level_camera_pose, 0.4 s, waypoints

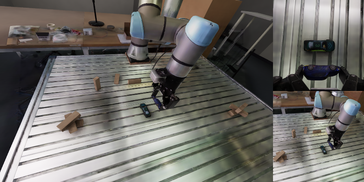R 140 371 299, -13 99 -4, -34 -1 94, 73. Camera 415, 9 72 69, 99 -12 0
R535593325487599496466499594073

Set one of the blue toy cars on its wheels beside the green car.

R532591323555581521464499593033
